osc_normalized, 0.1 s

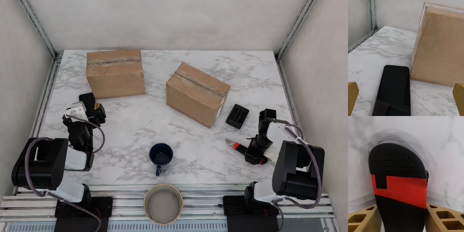R 197 -346 14, -2 0 -100, -87 50 2, 39. L 356 332 120, 97 20 -16, 23 -96 14, 93. Camera -157 6 973, 49 -3 -87, -1 -100 3

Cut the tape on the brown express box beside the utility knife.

[0.000, 0.000, 0.000, 0.000, 0.000, 0.000, 1.00, 0.000, 0.000, 0.000, 0.000, 0.000, 0.000, -1.00]
